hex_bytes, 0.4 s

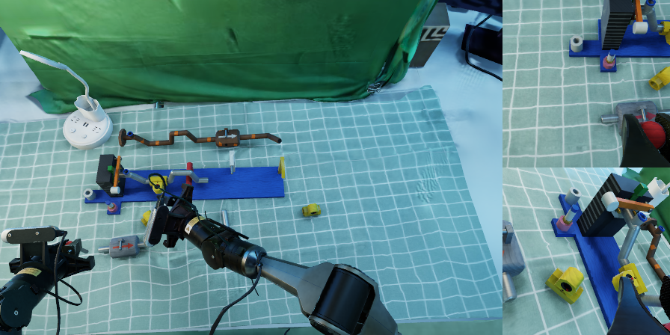R -199 774 275, -69 46 55, 32 -50 81, 26. L -355 712 163, -2 77 64, 100 0 3, 18. Camera 902, 1 90 43, 100 -2 0

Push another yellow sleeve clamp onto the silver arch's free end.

7EC6218C86EA7D4CC99E8800800800800800800FA5
